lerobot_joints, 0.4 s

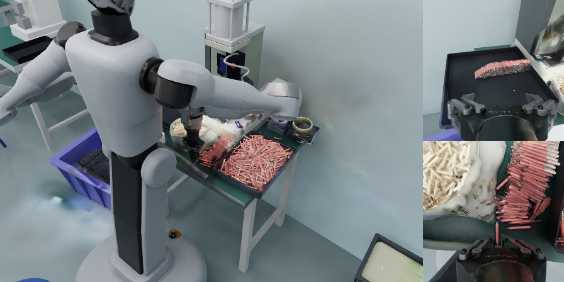R joints 1 56 -84 123 142 -1 73, 217 -78 22, 1 0 -100, 15 -99 0, 12. L joints 129 -73 -73 -135 -29 31 31, 294 338 172, 77 -23 -59, -25 -97 4, 102. Camera -570 -798 1000, 60 48 -64, 62 -78 0
{"right_j1.pos": 1.0, "right_j2.pos": 55.8, "right_j3.pos": -84.3, "right_j4.pos": 123.4, "right_j5.pos": 142.3, "right_j6.pos": -1.1, "right_j7.pos": 72.7, "right_grip.pos": 12, "left_j1.pos": 129.0, "left_j2.pos": -72.5, "left_j3.pos": -73.5, "left_j4.pos": -135.1, "left_j5.pos": -28.5, "left_j6.pos": 31.1, "left_j7.pos": 31.3, "left_grip.pos": 100}

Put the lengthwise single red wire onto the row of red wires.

{"right_j1.pos": 2.3, "right_j2.pos": 57.2, "right_j3.pos": -87.5, "right_j4.pos": 122.1, "right_j5.pos": 142.5, "right_j6.pos": 0.5, "right_j7.pos": 70.1, "right_grip.pos": 9, "left_j1.pos": 129.0, "left_j2.pos": -72.5, "left_j3.pos": -73.5, "left_j4.pos": -135.1, "left_j5.pos": -28.5, "left_j6.pos": 31.1, "left_j7.pos": 31.3, "left_grip.pos": 100}
